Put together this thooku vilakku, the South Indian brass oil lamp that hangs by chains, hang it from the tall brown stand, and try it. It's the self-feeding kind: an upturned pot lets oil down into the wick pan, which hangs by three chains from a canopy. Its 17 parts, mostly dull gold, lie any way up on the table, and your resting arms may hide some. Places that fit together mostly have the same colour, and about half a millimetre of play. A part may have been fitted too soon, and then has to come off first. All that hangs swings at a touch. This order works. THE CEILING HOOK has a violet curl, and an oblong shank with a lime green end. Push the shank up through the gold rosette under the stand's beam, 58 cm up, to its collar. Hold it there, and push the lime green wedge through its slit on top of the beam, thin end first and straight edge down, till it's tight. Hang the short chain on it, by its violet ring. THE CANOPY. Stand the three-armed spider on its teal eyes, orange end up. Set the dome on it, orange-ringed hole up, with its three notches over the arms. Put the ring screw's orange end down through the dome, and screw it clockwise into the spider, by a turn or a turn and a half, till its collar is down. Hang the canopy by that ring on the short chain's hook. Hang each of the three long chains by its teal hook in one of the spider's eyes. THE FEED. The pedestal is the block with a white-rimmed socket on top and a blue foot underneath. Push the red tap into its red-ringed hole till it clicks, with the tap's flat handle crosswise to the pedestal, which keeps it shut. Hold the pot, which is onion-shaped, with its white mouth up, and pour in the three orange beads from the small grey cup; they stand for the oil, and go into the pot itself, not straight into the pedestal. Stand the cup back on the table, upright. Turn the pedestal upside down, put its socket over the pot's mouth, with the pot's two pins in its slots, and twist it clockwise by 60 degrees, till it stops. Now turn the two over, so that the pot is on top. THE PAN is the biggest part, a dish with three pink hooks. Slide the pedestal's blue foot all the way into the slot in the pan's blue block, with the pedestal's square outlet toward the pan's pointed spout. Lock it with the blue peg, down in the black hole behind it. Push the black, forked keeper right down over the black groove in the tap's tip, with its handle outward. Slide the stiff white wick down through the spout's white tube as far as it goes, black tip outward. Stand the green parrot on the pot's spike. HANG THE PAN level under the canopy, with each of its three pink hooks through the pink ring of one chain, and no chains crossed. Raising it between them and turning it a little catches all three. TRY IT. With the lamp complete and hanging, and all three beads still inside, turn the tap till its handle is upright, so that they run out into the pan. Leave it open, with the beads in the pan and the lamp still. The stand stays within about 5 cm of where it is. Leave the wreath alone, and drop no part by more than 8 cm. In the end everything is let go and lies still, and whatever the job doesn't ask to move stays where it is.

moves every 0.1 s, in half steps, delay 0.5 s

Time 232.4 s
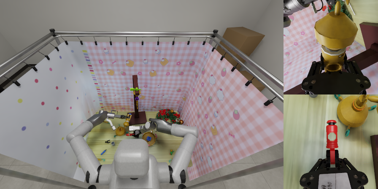C547 R486777368437578503490487599008e596698337 L478748399597524502477590537036e395699328

R513474533508516506492
R508466534508520510492
R509466532508518510492
R507480518504512506492
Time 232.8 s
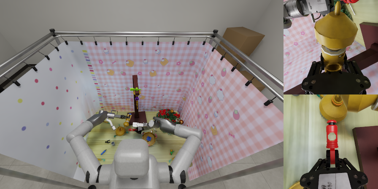C547 R493772380434573516500479598009e602697333 L478748399597524502477590537036e395699328

R503482514502510506492
R501482514502510506492
R501482512502510504492
R500486508502508504492
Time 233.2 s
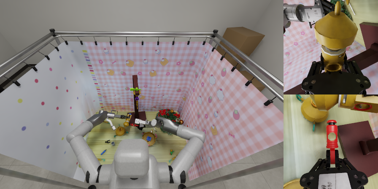C547 R496766388432568529514473595009e606697329 L478748399597524502477590537036e395699328

R500488508502508504492
R500490506502506504492 Le496510496
R500490506502506504492 Le496510496
R500490506502506504492
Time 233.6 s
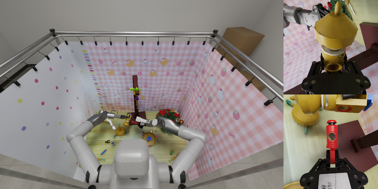C547 R497762392433565536523472593009e607698328 L478748399597524502477590537036e395699328

R500490506e500492500
R500494502e500492502
hold
hold
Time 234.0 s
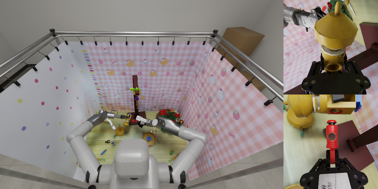C547 R497760394433562541528471591009e608698327 L478748399597524502477590537036e395699328

hold
hold
hold
R492498500
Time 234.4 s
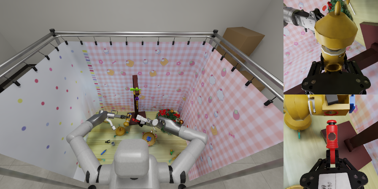C547 R498758395433561542531471591009e608697327 L478748399597524502477590537036e395700328

R488498499500502500492
R484496499
R482494497
R486496499
R492498500
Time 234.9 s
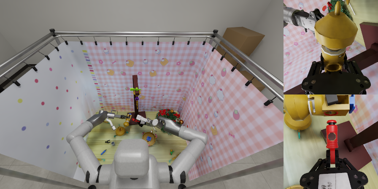C547 R498758395433561542531471591009e608697327 L478748399597524502477590537036e395700328

R496498500
R496500498
R496500498
R496498498
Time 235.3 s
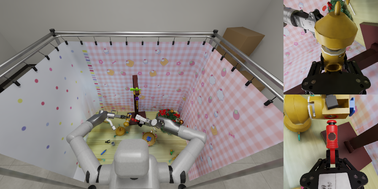C547 R496758395434561543532471590009e607697328 L478748399597524502477590537036e395700328

R496500498
hold
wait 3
R492496502
R484494503
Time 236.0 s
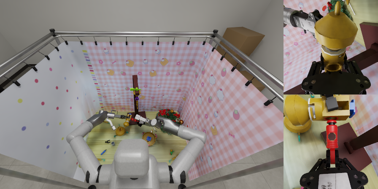C547 R495757395434561543532471590009e606697329 L478748399597524502477590537036e395700328

R480492507
R480492507
R480492507
R480490507
R478490505
R478488505
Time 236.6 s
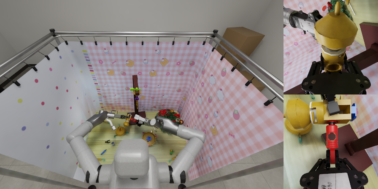C547 R493757395434561543531471590009e605697330 L478748399597524502477590537036e395700328

R478488505
R478488505
R480490507
R482492507
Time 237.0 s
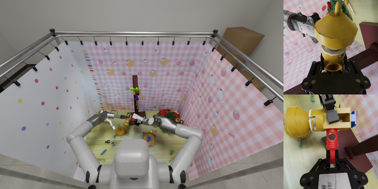C547 R489756396434561543532471590009e602697332 L478748399597524502477590537036e395700328

R486494505
R486490503
R484486503 L506498496
R482482503 L506496496
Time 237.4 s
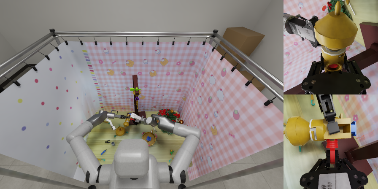C547 R485754397434561543532471590009e599697335 L478748399597524502477590537036e395700328

R484482501502496500492 L508496494
R490486500 L506498496
R492490500 L506498496
R492490500 L504500496
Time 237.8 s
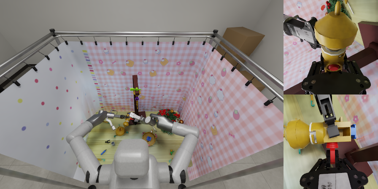C547 R483754398434562543532471590008e597697336 L477748399597525503476590537036e395700328

R492490500 L504500496
R492490500 L504500496
R492492500 L506500496
R492492500 L506500496
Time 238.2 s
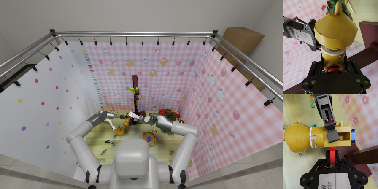C547 R482753398435563542531471591008e596696337 L477748399597524503477590537036e395700328

R492490500 L506500496
R492490498502498502514 L506500496
R492492498502498502512 L506500494
R494492500502500502509 L504500496
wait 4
R510486490
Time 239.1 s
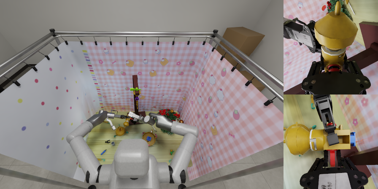C547 R481752398434562543531470590018e596696337 L478748399597524502477590537036e395700328

R521476483
R533468483
R539472488
R528486495
R516496503
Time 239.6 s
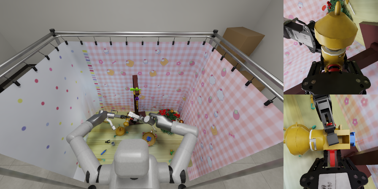C547 R481752398434562543531470590018e596696337 L478748399597524502477590537036e395700328

R512502505
R512502505
R512504505
R510504504
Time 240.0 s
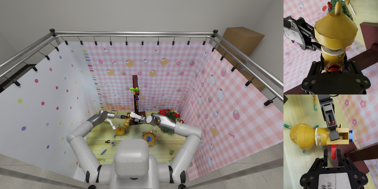C547 R485746394433561542530470591019e601694334 L478748399597524502477590537036e395700328

R508502504
R506502502
R504502502
hold
hold
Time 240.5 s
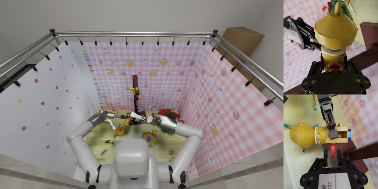C547 R486746394433561542530470591019e601693333 L478748399597524502477590537036e395700328

hold
R528514497492496492500 L509504480490500504490
R554526494485494485500 L518506463480500507490
R570528503485498483500 L522504453478500507490
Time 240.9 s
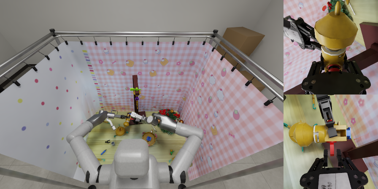C547 R487746394434561543531470590019e602693332 L478748399597524502477590537036e395700327

R548518502491498488500 L515502467486500503490
R548518500491498488500 L513504467484500503490
R558526497487496485500 L518506461480500505490
R570530501487496483500 L522504455478500507490
R550520502491498488500 L515502469486500505490
R548518500491498488500 L515502471486500505490
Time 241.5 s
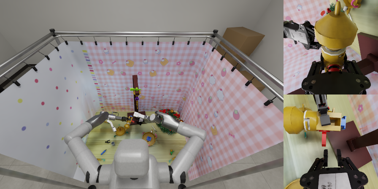C547 R496751393438571534525477594019e604691330 L481750392596528499473593525036e392698325

R558524495487496483500 L519506467480498505490e504472502
R570530499485496481500 L524506461478498507490e506466504
R548520502491498488500 L517508473486500507490
R546520500491498488500 L519504475486500505490
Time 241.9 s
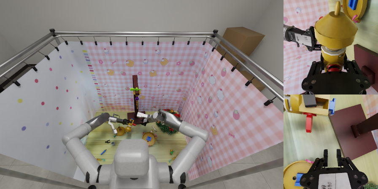C547 R508757392445580525520483597019e606688328 L484751385595531496469595511036e391696323

R554526492487494485500 L523506473480498507490
R562530497485494483500 L525506469478498507490
R542520498489496487500 L519504477486498505490
R542520498491496488500 L519506481486498505490
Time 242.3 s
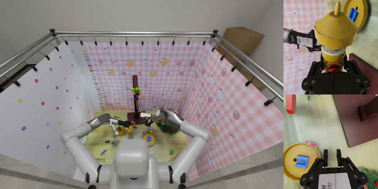C547 R519762391454587516516491598019e606685327 L487752379594534493466594498036e391692323

R552526494487494483500 L525504481480496507490
R562532497485494481500 L529506479478496509490
R540522500491494488500 L521506485486498507490e500506502
R516508501496498494500 L525508481482496509490e502510504
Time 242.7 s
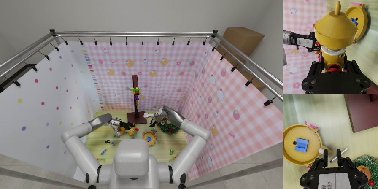C547 R531767390462592506512499599019e605684328 L491753374593537491462591484036e392688324

L537506478470490509490
R494500500 L545510470466492510490
R494500500 L543514472464492510490e523498521
R494500500 L539516474464492510490e517512519
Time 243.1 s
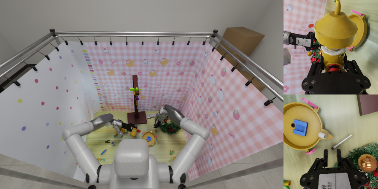C547 R542772389472596496510507599019e603682329 L496754371591540489459586470036e395685326

L541514474464492508490
L543516474464492508490
Re494490502 L541518476464492508490
Re494490502 L537522478464494508490e519530519
